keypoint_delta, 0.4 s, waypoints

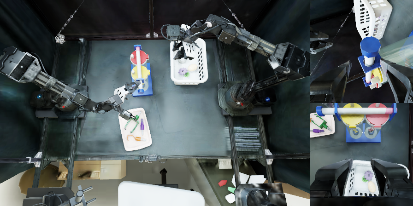R 88 731 454, -50 86 -4, -8 0 100, 34. L -86 803 331, 78 30 55, -36 93 1, 49. Camera 1021, 0 96 29, 100 0 0

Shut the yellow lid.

R500500500500500495500500504 L460487481496507499501499499
